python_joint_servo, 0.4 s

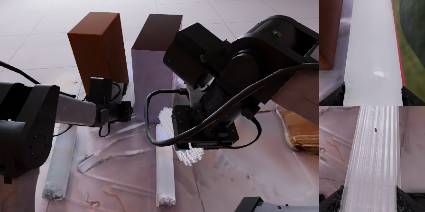R joints 31 56 72 -86 2 40, 149 -132 232, 30 15 -94, -13 -97 -20, 48. L joints -25 126 76 9 7 -4, 500 -44 31, 63 -45 -64, -47 -87 14, 45. Camera -99 -4 585, 71 -20 -67, -29 -96 -2
right.servo_j([0.538, 0.974, 1.255, -1.503, 0.030, 0.696])
right.gripper.move(0.048)
left.servo_j([-0.444, 2.193, 1.333, 0.165, 0.121, -0.074])
left.gripper.move(0.045)

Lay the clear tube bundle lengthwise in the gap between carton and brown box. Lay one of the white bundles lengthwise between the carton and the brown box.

right.servo_j([0.537, 0.965, 1.254, -1.507, 0.026, 0.693])
right.gripper.move(0.008)
left.servo_j([-0.444, 2.193, 1.331, 0.170, 0.121, -0.074])
left.gripper.move(0.056)
